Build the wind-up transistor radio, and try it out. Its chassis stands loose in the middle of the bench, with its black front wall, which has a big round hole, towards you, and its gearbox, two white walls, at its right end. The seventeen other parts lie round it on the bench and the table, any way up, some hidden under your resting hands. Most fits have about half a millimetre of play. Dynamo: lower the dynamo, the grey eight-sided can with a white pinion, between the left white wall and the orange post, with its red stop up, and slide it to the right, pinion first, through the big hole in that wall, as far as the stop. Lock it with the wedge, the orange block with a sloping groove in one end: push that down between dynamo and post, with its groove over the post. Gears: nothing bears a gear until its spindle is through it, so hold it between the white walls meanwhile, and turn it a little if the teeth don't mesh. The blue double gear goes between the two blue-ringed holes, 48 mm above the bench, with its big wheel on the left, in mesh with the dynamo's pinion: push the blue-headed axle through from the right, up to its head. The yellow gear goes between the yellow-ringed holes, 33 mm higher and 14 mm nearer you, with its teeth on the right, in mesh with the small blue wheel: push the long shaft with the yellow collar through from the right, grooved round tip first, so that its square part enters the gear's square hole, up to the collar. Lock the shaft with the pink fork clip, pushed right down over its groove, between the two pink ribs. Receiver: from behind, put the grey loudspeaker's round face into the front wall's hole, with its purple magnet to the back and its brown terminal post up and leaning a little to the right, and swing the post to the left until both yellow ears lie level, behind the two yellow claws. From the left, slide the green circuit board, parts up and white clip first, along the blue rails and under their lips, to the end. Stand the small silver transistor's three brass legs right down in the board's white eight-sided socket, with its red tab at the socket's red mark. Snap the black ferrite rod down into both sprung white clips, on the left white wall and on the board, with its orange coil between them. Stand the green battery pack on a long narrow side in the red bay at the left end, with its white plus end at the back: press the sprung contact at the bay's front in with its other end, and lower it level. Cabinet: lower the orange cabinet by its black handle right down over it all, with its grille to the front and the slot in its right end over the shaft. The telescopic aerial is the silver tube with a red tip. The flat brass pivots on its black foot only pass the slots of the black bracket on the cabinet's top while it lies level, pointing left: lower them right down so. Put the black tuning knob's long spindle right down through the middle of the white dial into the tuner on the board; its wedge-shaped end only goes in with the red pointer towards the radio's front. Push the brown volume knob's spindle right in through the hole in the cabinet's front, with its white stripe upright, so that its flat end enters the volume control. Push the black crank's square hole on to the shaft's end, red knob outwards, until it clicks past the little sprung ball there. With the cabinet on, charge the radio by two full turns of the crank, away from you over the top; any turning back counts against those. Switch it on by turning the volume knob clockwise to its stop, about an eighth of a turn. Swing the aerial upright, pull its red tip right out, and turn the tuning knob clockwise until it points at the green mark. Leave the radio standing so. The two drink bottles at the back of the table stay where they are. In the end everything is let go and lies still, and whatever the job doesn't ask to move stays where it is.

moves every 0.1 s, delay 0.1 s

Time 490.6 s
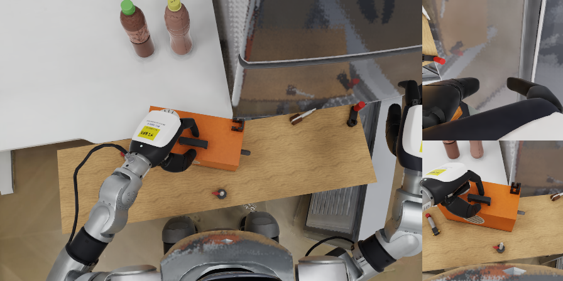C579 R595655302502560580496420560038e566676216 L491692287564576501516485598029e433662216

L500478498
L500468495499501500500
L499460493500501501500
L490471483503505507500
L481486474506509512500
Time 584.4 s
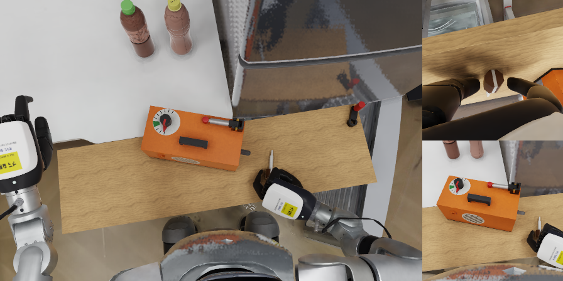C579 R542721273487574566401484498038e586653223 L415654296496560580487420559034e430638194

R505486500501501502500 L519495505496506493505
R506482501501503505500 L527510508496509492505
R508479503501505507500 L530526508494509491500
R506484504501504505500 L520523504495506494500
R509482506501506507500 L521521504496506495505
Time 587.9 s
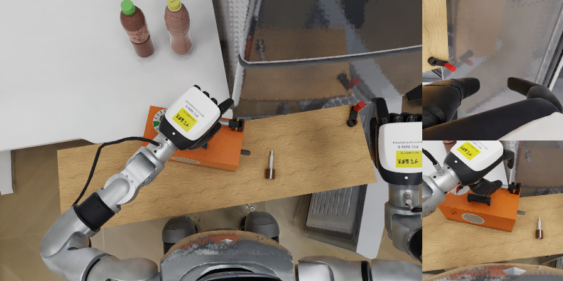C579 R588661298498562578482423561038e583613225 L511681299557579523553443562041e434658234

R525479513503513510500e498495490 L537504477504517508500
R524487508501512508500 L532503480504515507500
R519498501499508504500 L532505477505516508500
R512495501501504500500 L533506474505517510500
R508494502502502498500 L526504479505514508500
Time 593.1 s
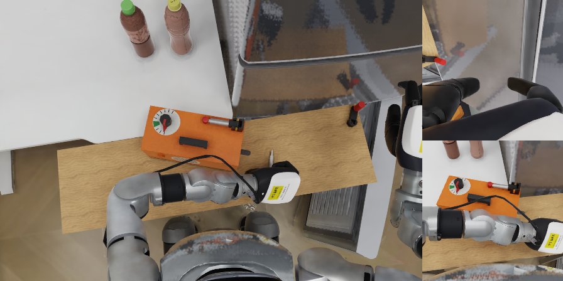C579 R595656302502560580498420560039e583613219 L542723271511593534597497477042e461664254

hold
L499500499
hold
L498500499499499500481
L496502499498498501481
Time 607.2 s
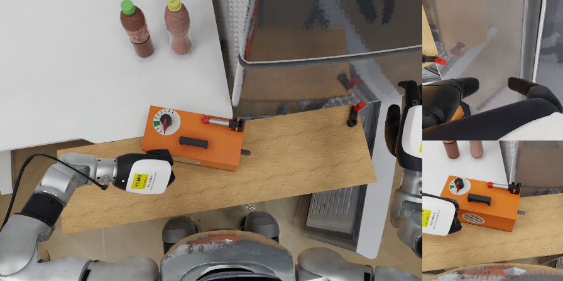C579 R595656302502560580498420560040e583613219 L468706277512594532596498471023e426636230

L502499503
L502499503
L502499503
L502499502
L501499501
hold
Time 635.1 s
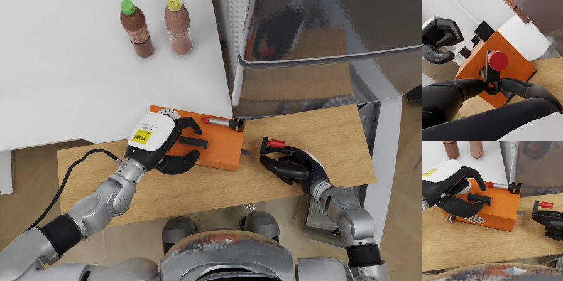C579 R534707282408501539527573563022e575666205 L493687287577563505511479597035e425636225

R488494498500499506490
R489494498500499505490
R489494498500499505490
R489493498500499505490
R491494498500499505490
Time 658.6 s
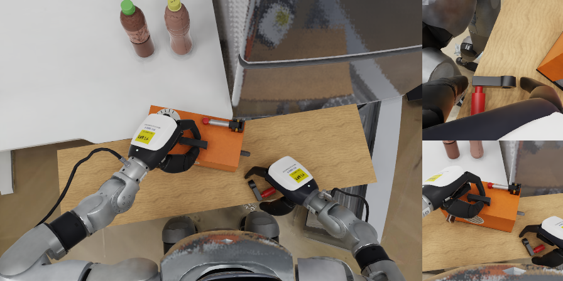C579 R532723260438576479454487588063e581659207 L493693287577564503512481597016e426641226

R501495502 L498504499
R501498502500501500460 L498504499
R501498501500501500460 L498504499
R501499501500501500460 L498504499
R502499501500500500460 L498504499
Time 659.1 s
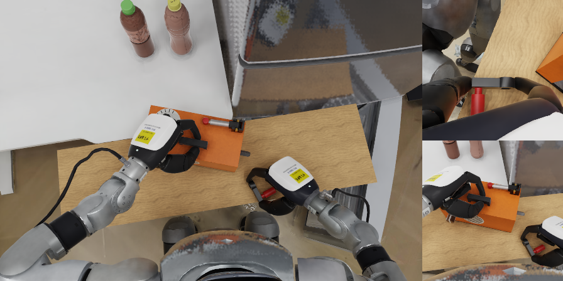C579 R532722260438576480454486588058e581658207 L493693287577564503512481597016e426641226

R501499501500500500460 L498504499
L498504499
L498504499
L498504499
L498504499
L498504499
L498504499
L498504499
L498504499
L498504499
L498504499
L498504499
L498504499
R501497500 L498504499
R500493500 L498504499
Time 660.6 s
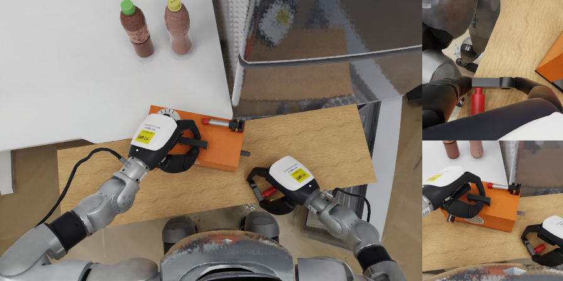C579 R532721261438576480454486588058e582658206 L493693287577564503512481597016e426641226

R500488502502502500490 L498504499
R500484504504504501490 L498504499
R501484509509509501490 L498504499
R501483514514512501490 L498504499
R501486517517515500490 L498504499
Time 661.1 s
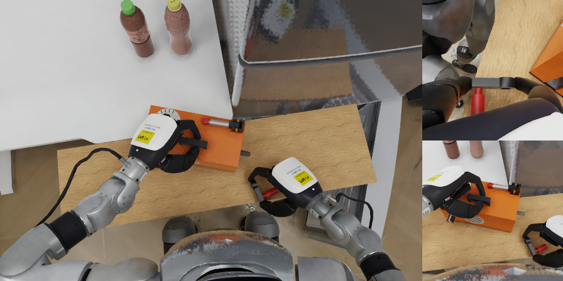C579 R532716262435575491463479591058e581656201 L493693287577564503512481597016e426641226

R502488517517515499490 L498504499
R502490516517515500490 L498504499
R501490515517514499490 L498504499
R500491513517514499490 L498504499
R498491511517514500490 L498504499
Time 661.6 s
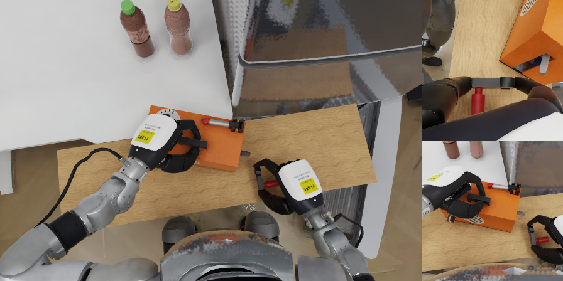C579 R533711269436572525486457589058e573659192 L493693287577564503512481597016e426641226

R497492510517513500490 L498504499
R496493509516513500490 L498504499
R495495507515513500490 L498504499
R493494508515513500490 L498504499
R490497506512510500490 L498504499
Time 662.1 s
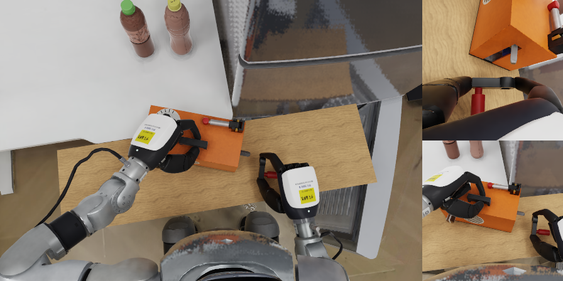C579 R534707275445561557508436577058e563665188 L493693287577564503512481597016e426641226

R487500504509507500490 L498504499
R485502502507504500490 L498504499
R485502501506502500490 L498504499
R486501499503500499490 L498504499
R487500497 L498504499
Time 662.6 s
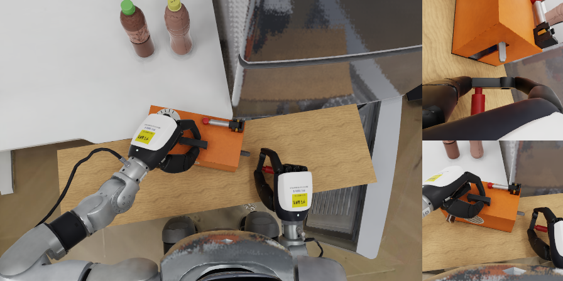C579 R533708278452555568516429568058e556669189 L493693287577564503512481597016e426641226

R488499497 L498504499
R488498498501497501490 L498504499
R487498497501497501490 L498504499
R490499497 L498504499
R494499499 L498504499
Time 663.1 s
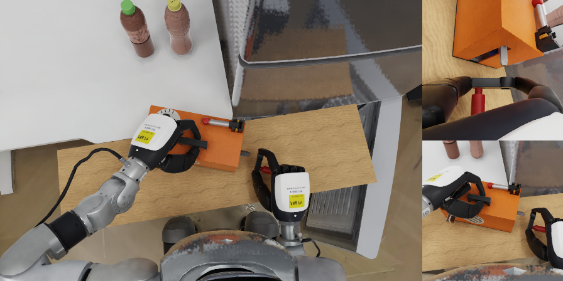C579 R531708277450554568515428568058e555670189 L493693287577564503512481597016e426641226

R498499500 L498504499
L498504499
L498504499
L498504499
R496500501 L498504499
R494500503501500500490 L498504499
R495501503 L498504499
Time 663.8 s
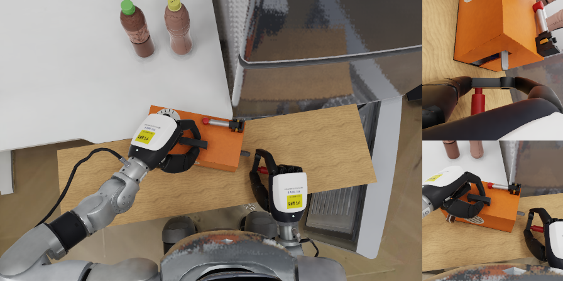C579 R530707277450554568515428568058e555670189 L493693287577564503512481597016e426641226

R494502502 L498504499
R494502501 L498504499
R493501501 L498504499
R492501501 L498504499
R494501501 L498504499
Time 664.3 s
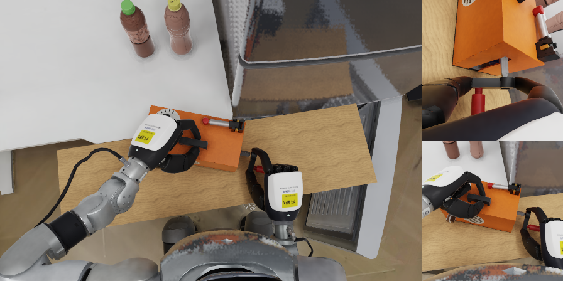C579 R527708278451554568515428567058e553671190 L493693287577564503512481597016e426641226

R497501501 L498504499
R499502500 L498504499
L498504499
L498504499
L498504499
L498504499
L498504499
R496501501 L498504499
R494500501 L498504499
R492500502 L498504499
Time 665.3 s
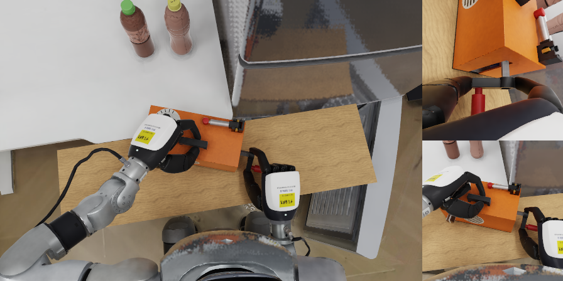C579 R526708278450554568515428568058e552671190 L493693287577564503512481597016e426641226

R492500501500499500490 L498504499
R494500501 L498504499
R495500500 L498504499
R497500500 L498504499
R498500500 L498504499
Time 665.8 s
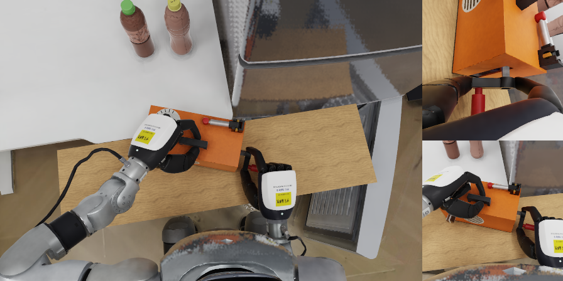C579 R524708278450554568514428568058e551672190 L493693287577564503512481597016e426641226

R498500500 L498504499
R498500500 L498504499
R498500500 L498504499
L498504499
L498504499
L498504499
L498504499
L498504499
L498504499
L498504499
L498504499
R497500500 L498504499
R495500501 L498504499
R493500501 L498504499
R494500501 L498504499
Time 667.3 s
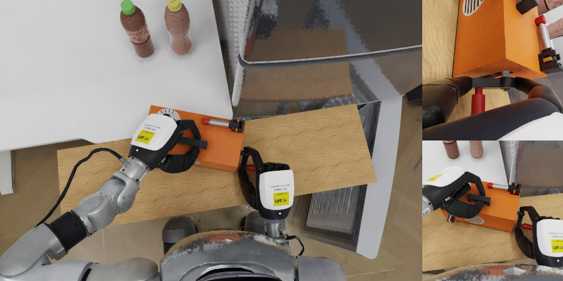C579 R522708279449553568514428568058e550672190 L493693287577564503512481597016e426641226

R496500501 L498504499
L498504499
L498504499
L498504499
L498504499
L498504499
L498504499
L498504499
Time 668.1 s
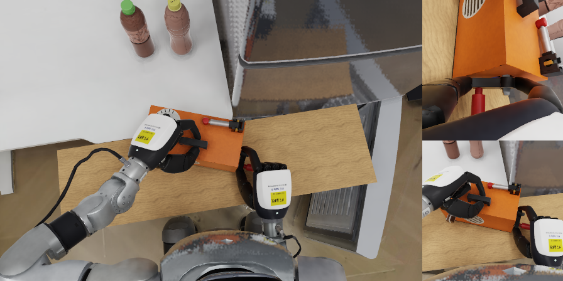C579 R522708279450554568514428568058e550672191 L493693287577564503512481597016e426641226

R499501499500499500532 L498504499
R499501499500499500532 L498504499
R499501499500500500524 L498504499
R498504497498499500508 L498504499
R498505497498499500505 L498504499
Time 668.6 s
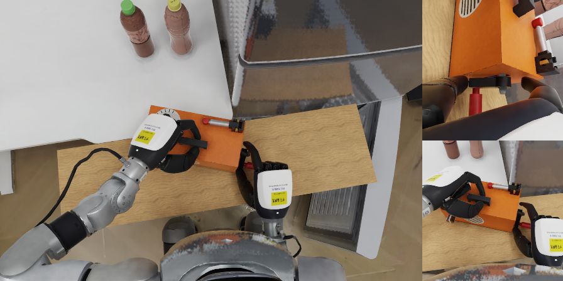C579 R522707279451553569515426566077e550672191 L493693287577564503512481597016e426641226

R499504497 L498504499
R499504496 L498503499
R499503497 L498504499
R499502498 L498504499
R499502498 L498504499
R499502498 L498504499
R500502499 L498504499
L498504499
L498504499
L498504499
L498504499
R505500499 L498504499
R510500498 L498504499
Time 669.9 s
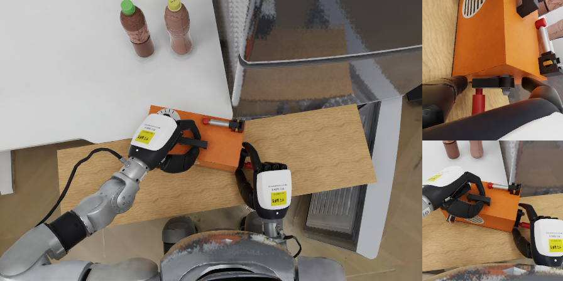C579 R521708279449554568513428568077e551672191 L493693287577564503512481597016e426641226

R515499497 L498504499
R520498499 L498504499
R523496500502503500500 L498504499
R523495501503503500500 L498504499
R518499501500500507496 L498504499
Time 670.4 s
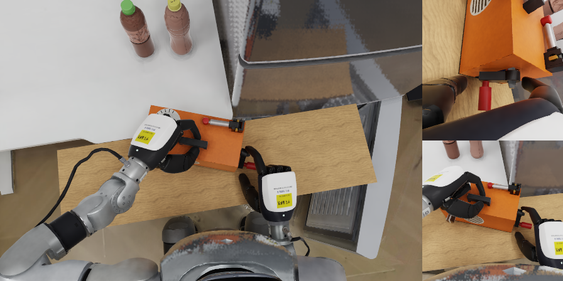C579 R525709276447554565512429569077e555671191 L493693287577564503512481597016e426641226

R514503501496497513500 L498504499
R511505500495495517481 L498504499
R510505501494496517482 L498504499
R510505501495498513493 L498504499
R509510498493497512483 L498503499
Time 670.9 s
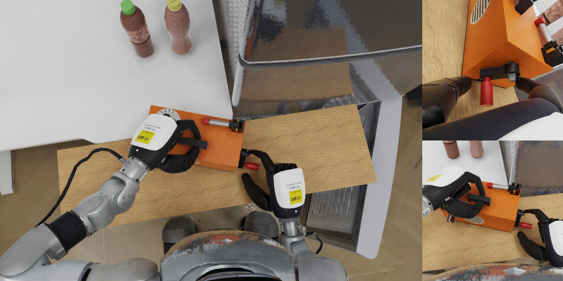C579 R526710276430544556520437575062e561671195 L493693287577564503512481597016e426641226

R509512498493496512482 L498504499
R509514496492496511488 L498504499
R510515495493499505495 L498504499
R510515496494501500500 L498504499
R510514496495502497500 L498504499
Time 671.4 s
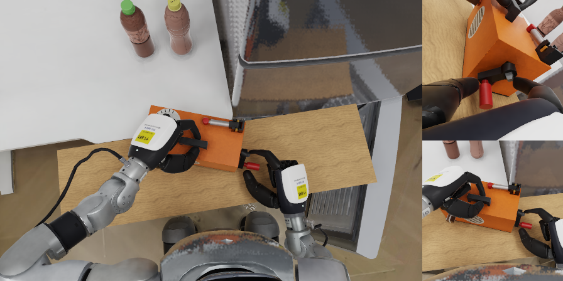C579 R526709277420533550525443578050e564672200 L493693287577564503512481598016e426641226

R510514496495502496506 L498503499
R510514496495502496500 L498504499
R510514496495502496500 L498504499
R510514496495502496500 L498504499
R510514496495502496500 L498504499
R505506498497501498514 L498504499
R499499500500500500510 L498504499
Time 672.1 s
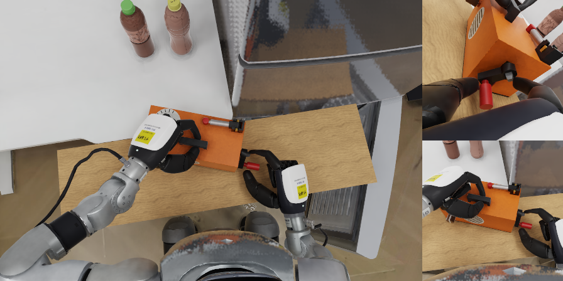C579 R526709277420533550526443578051e564672200 L493693287577564503512481598016e426641226

R502499499500500500505 L498504499
R504501498 L498504499
R507501498 L498503499
R510502498 L498504499
R509502498 L498504499
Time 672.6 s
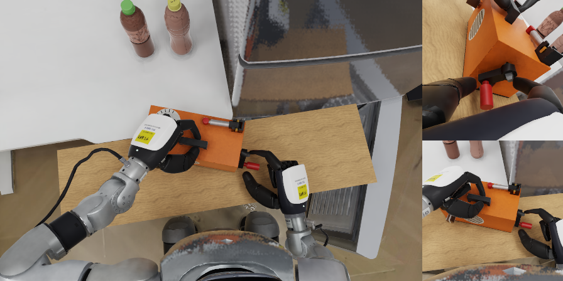C579 R526709276419532549525443579052e565672200 L493693287577564503512481598016e426641226

R512503499 L498504499
R514503500 L498504499
R513504500 L498504499
R512503502499502498500 L498504499
R512500505501503498500 L498504499
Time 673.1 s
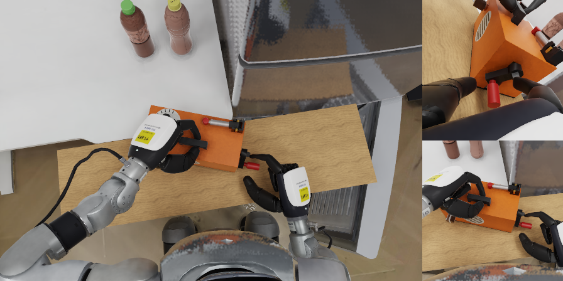C579 R527710273417533545523445581052e566671200 L493693287577564503512481598016e426641226

R512498506501504498500 L498503499
R512498507502505498500 L498504499
R512497508502505498500 L498504499
R511497507502504499500 L498504499
R508498505 L498504499
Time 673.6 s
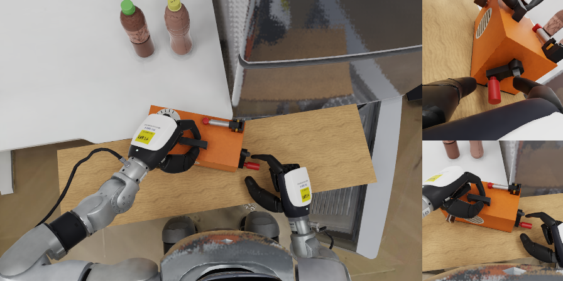C579 R528710274419534547523445580052e566671200 L493693287577564503512481598016e426641226

R504498503 L498504499
R502500501 L498504499
L498503499
L498504499
L498504499
L498504499
R499503501499500499496 L498504499
R498506501498501498500 L498504499
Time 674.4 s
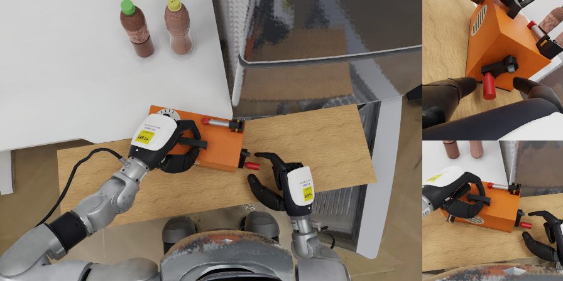C579 R530710275419534549524444579052e566671200 L493693287577564503512481598016e426641226

R498505501 L498504499
R497505501498500499494 L498504499
R496507500498500499494 L498504499
R497506500 L498504499
R496507499498500498494 L498504499
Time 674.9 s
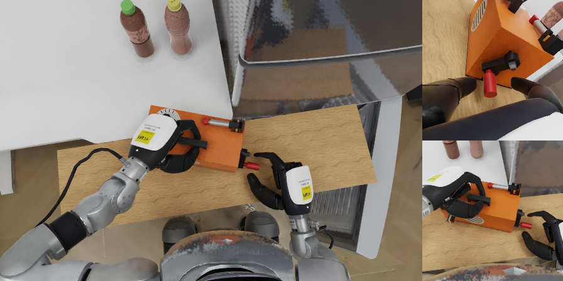C579 R530712276421536550525445580048e565671200 L493693287577564503512481598016e426641226

R495508499497499498494 L498503499
R494507499 L498504499
R494504499 L498504499
R495502499 L498503499
R495501498 L498503499
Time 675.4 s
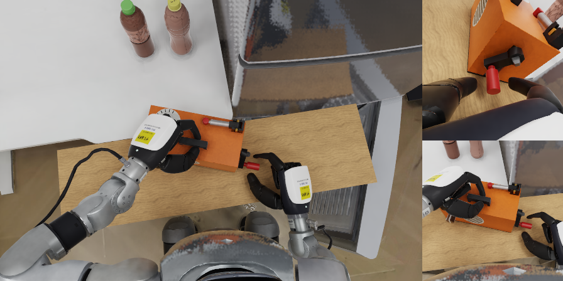C579 R530714276422539549525447581043e565672200 L493693287577563503512481598016e426641226

R495501498 L498504499
R495501498 L498504499
R496501499 L498503499
R497500499 L498503499
L498504499
L498504499
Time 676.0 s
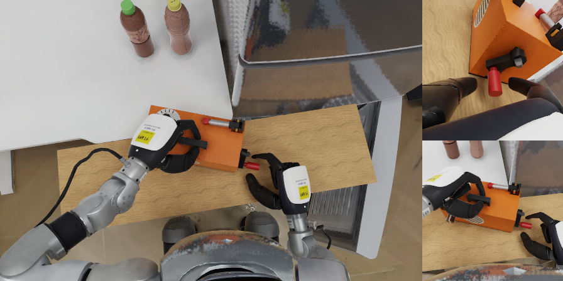C579 R528714276422539548524447581043e565672200 L493693287577563503512481598016e426641226

L498504499
R500501500500500500460 L498503499
R500501500500500500460 L498503499
R501501499500500500488 L498504499
R501500499500500500488 L498504499
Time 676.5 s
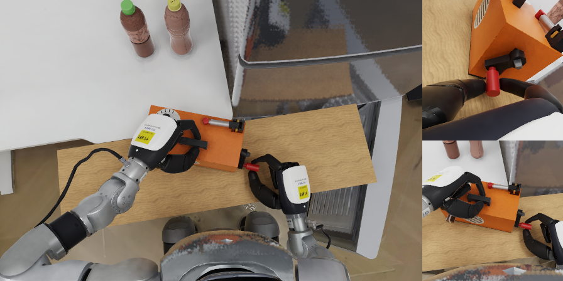C579 R528714276422539548524447581016e565672200 L493693287577563503512481598016e426641226

R501500499500500500488 L498504499
R501501500 L498504499
L498504499
L498504499
L498504499
L498503499
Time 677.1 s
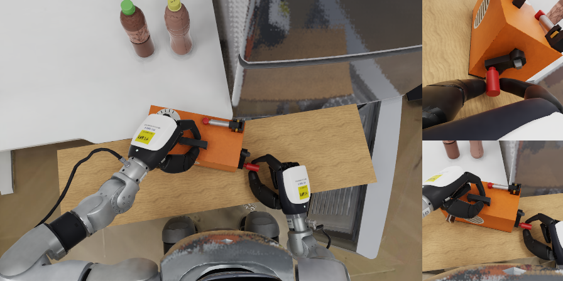C579 R528714276421538548524447581016e565671199 L493693287577563503512481598016e426641226

L498504499
L498504499
L498503499
R499496496 L498504499
R498492492 L498504499
R497487491 L498504499
R498486493 L498504499
R498484496 L498503499
R498482498 L498503499
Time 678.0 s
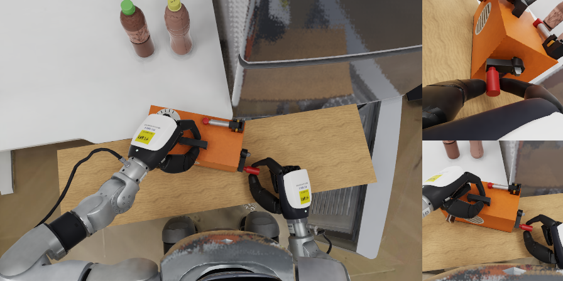C579 R528709273422539549524446581016e565669195 L493693287577563503512481598016e426641226

R498481500 L498503499
R499480503 L498504499
R500479506 L498504499
R501479510 L498504499
R502479513 L498504499
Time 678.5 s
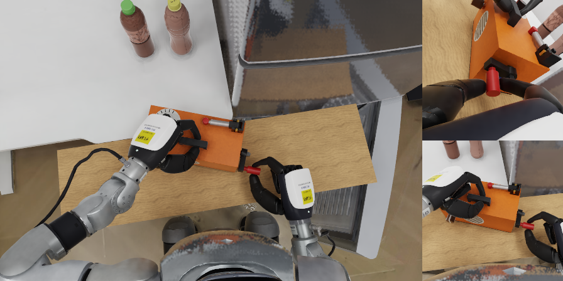C579 R528704273422541547522448582016e567665192 L493693287577563503512481598016e426641226

R503480516 L498504499
R504482518503502501490 L498503499
R507484521503502501490 L498503499
R507488523502502501490 L498504499
R507491524 L499504499
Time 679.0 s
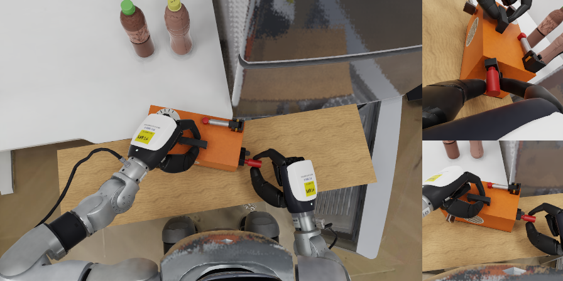C579 R528698278421539547522447582016e568665193 L493693287577564503511481598016e426641226

R507497523 L499504498
R506502521 L499504498
R505506519500501500490 L499504498
R505508516 L499503499
R504511514 L499503498
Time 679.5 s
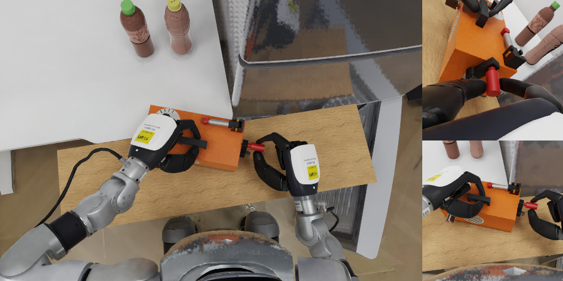C579 R530698287422538549523445580016e569669199 L493693287577564503511481598016e426641226

R504513512 L499504498
R504515510 L499503499
R503516508 L499504498
R502517505 L499504498
R502518503 L499503499
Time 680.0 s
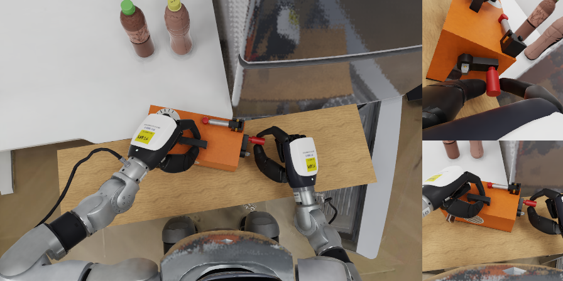C579 R531705291422538549524446581016e568672205 L493693287577564503511481598016e426641226

R501516500 L499503498
R500516499 L499503498
R499513497 L499503499
R498513495 L499504499
R498511493 L499503498
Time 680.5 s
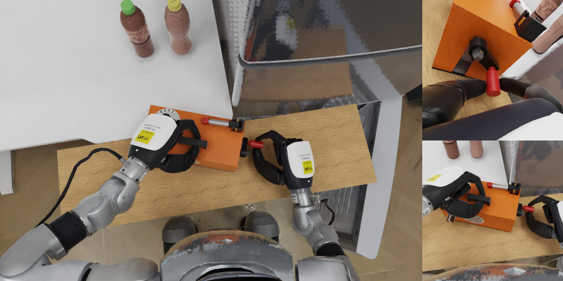C579 R531713290421539548524447581016e566674208 L493693287577564503511481598016e426641226

R498510491 L499503499
R498506494 L499503499
R499504494 L499503499
R499504494 L499503499
R498504493 L499503499
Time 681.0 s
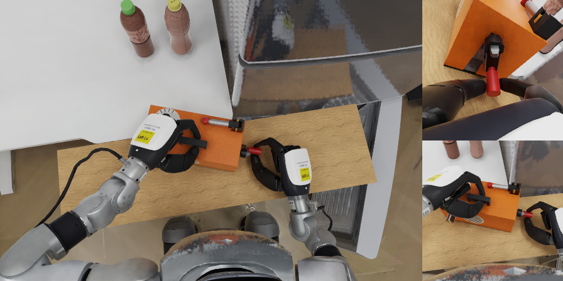C579 R530715286421538548524446581016e565675208 L493693287577564503511481598016e426641226

R499503496 L499503499
R499502495 L499503499
R498502494 L499503499
R498502493 L499503499
R498501493 L499503499
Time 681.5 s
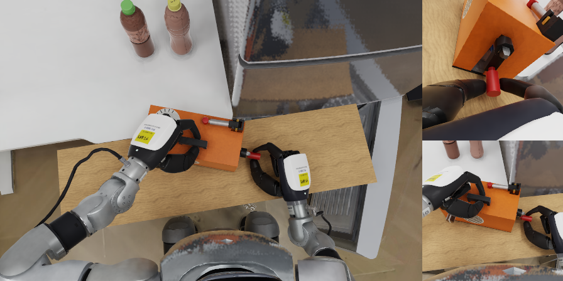C579 R530716283421538549524446581016e565675207 L493693287577564503511481598016e426641226

R499501495 L499503499
R499501498 L499503499
L499503499
L498503499
L499503499
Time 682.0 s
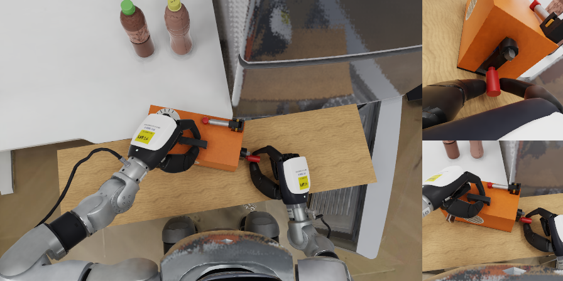C579 R529716282422538549524446581016e565675206 L493693287577564503511481598016e426641226

L499503499
L499503499
L499503499
L499503499
R498500494 L499503499
R497500488 L499503499
R496497484 L499503499
